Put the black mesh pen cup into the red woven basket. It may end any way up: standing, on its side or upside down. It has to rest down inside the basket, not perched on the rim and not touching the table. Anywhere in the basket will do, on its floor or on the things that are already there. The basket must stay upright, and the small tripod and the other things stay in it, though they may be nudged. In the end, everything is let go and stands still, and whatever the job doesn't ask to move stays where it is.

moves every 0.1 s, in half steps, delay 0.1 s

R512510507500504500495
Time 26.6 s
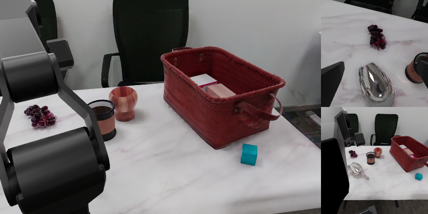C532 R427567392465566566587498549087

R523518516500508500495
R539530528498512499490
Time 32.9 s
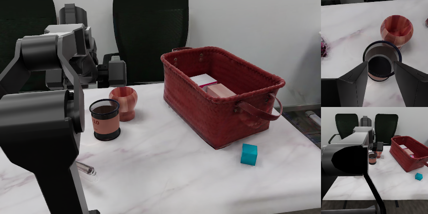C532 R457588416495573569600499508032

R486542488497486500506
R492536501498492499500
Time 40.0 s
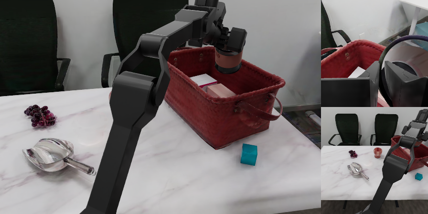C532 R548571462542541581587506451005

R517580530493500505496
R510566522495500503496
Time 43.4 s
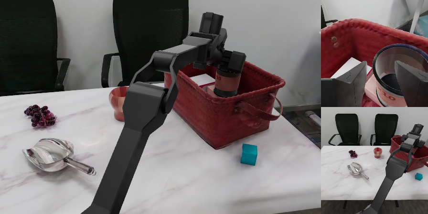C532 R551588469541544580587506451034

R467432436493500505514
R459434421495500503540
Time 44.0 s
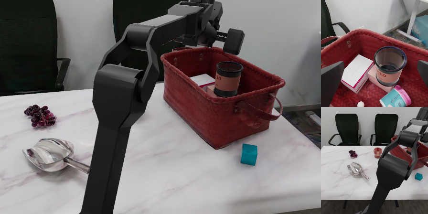C532 R541567449541546579587506451087

R477470459
R490486478
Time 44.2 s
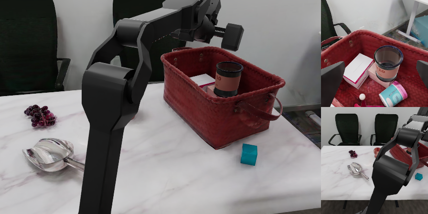C532 R539563444541546579587506451086

R496496492
hold
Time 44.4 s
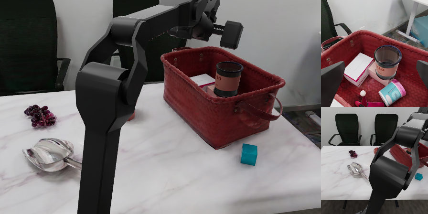C532 R538561442541546579587506451086

hold
hold
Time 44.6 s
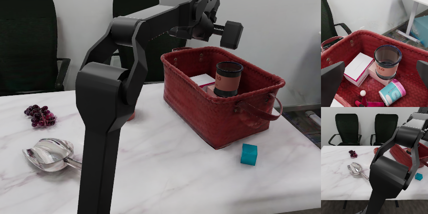C532 R538561442541546579587506451086

hold
hold
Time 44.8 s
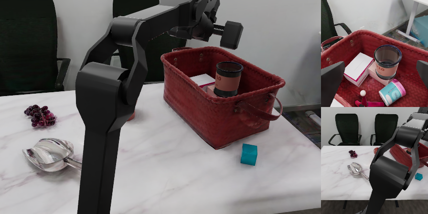C532 R538561442541546579587506451086

hold
hold
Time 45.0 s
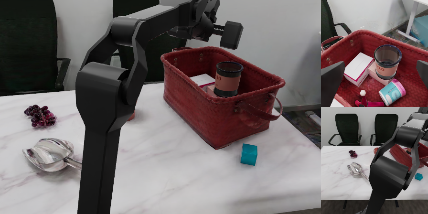C532 R538561442541546579587505451086

hold
hold
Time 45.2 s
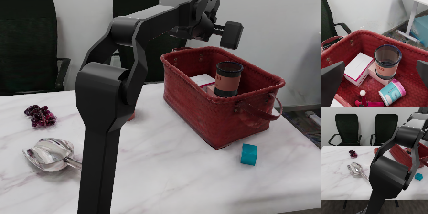C532 R538561442541546579587505451086

hold
hold
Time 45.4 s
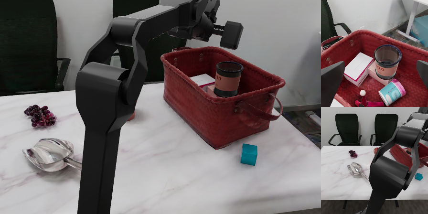C532 R538561442541546579587505451086

hold
hold
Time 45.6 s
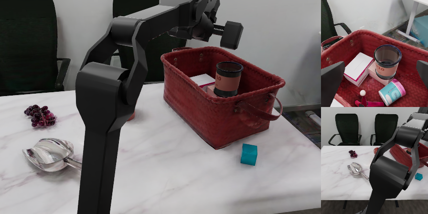C532 R538561442541546579587505451086

done
